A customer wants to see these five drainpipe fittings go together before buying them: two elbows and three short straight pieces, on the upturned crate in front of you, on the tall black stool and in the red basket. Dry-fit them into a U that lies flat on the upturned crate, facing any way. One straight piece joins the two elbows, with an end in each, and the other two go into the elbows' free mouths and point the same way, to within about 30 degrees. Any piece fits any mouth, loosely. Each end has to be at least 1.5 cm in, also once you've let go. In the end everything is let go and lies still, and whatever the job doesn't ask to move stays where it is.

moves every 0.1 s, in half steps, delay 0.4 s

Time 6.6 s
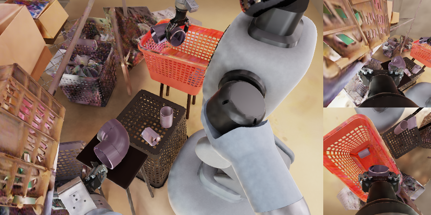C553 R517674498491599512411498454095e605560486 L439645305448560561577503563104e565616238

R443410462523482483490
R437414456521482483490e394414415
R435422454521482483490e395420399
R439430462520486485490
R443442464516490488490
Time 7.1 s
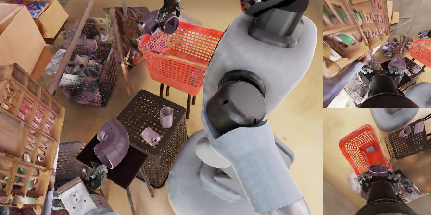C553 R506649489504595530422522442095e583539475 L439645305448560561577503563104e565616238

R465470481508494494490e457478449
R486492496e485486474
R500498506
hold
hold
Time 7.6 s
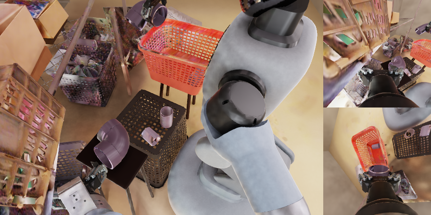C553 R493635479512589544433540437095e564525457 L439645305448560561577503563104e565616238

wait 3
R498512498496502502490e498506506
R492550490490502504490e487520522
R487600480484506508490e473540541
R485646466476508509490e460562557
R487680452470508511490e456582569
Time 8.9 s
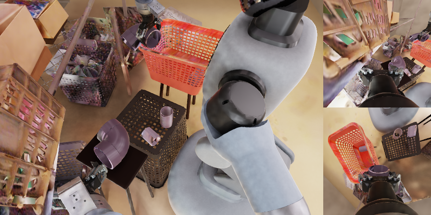C553 R487671470502598522424516437095e555542469 L439645305448560561577503563104e565616238

R536652421473514519490e505622546
R538626427477512517490e513610536
R538598437482510515490e517590527
R531568453488506512490e515566518
R523538469492504506490e512540510
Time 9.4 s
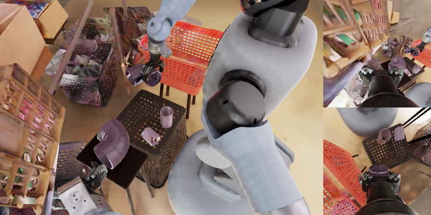C553 R489718452482598497417483447095e551570484 L439645305448560561577503563104e565616238

R511514482e506516504
R500500492
R498498494
R500498494
R500498494
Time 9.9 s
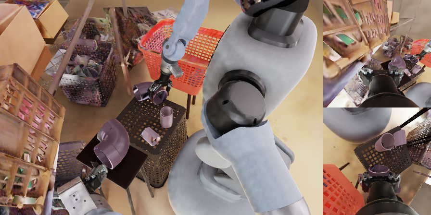C553 R495733443474596489416472454095e554586489 L439645305448560561577503563104e565616238

R500498494
hold
hold
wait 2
R500504500 L502502502498506502500
R500506500 L504504504494510504500
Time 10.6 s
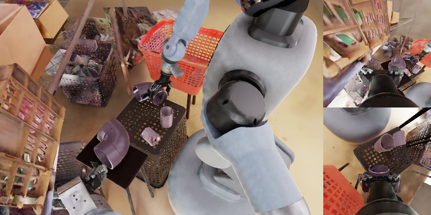C553 R495733442473596488416471454095e554587489 L439645305448560562578503563104e564614237

R500508502 L506512506490516508500e494456488
R498506504 L510516510488522510500e494450488
R498506504 L516522508488522508500
R498508502 L516522510488522510500
R498508502 L516522512488522510500
R498508504 L516520514488524508500
R498506504 L514520514486524510500
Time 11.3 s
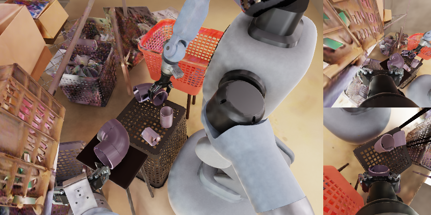C553 R495734442473596488416471454095e554587489 L441647308453561564586513550104e563609236

R498506504 L514520512486524510500
R498508502 L518520517486526510500
R498508502 L516518516486526512500
R498508502 L518518517486528512500
R498506504502498502490 L519516519484530512500
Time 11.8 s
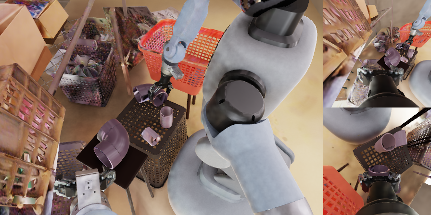C553 R495736442473596488416471454095e553589489 L444652311461565565592527528104e560606234

R498506504 L517514519484530512500
R502508502 L517510519484530514500
R504510502 L516510516484530514500
R502510504 L517508519484530514500
R500508506 L516508516484530514500
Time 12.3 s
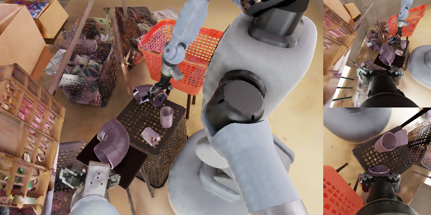C553 R494737442472595488417470453095e552590488 L448656315470570565592539500104e555604233

R500508506 L518506517484530514500
R500508504 L516510516482530513500
R502510502 L513512518484530514500
R502506504 L510506514490518508500
R500506506 L506508510492512506500
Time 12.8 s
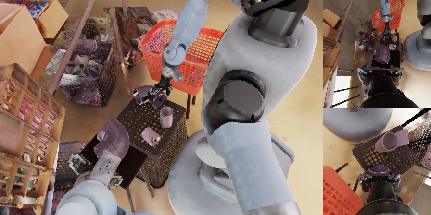C553 R494738442472595488417470453095e552591488 L452659319478576561583548471104e549602232

R500504504 L504510508492514506500
R502504504 L506510512494514506500
R502504502 L504510508496510504500
R502504502 L504508508496508502500
R502504504 L502508506496506502500
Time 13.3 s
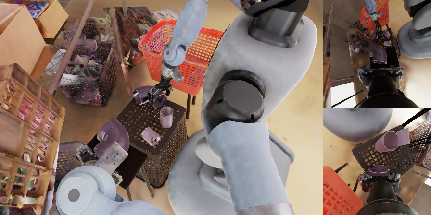C553 R494739442473595488417470453095e552591488 L454661322481581556571550451104e544601231

R500502504 L502510506496506504500
L502510508496508504500
L504506508498506502500
L502502504
hold
